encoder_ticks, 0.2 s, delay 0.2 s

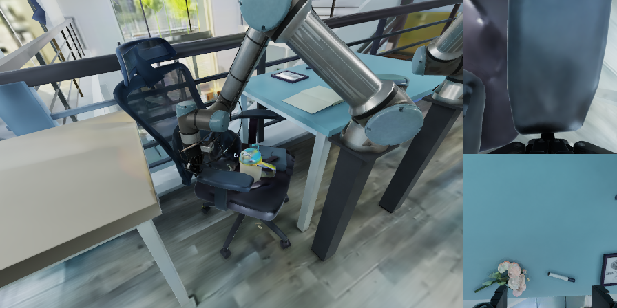R joints 45 -127 111 -94 -71 -40, 369 -372 425, 46 1 -89, 3 100 2, 87. L joints 132 -40 100 -150 -85 1, 354 839 -158, -6 6 -100, -65 75 9, 0. Camera -342 996 459, 72 -35 -60, -48 -88 -7
2554,605,3307,982,1244,1589,87,3550,1594,3191,337,1082,2060,0

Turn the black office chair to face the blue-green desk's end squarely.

2554,605,3307,982,1244,1589,87,3554,1551,3185,385,1074,2065,0
